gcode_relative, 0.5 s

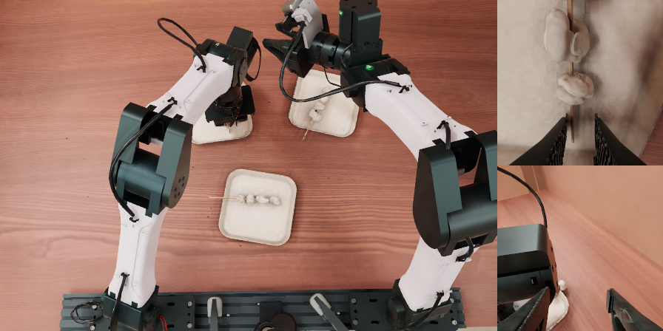R 499 -17 207, 52 77 -35, 82 -57 -2, 45. L 412 79 19, -1 0 -100, 16 -99 0, 24. Camera 19 28 894, 31 1 -95, -2 -100 -2

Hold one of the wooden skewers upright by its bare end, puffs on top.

T1 G91 G1 X0.0 Y0.0 Z0.0 A0.0 B0.0 C0.0 S43.7
T2 G91 G1 X-3.1 Y3.6 Z-3.2 A0.0 B0.1 C0.0 S23.7
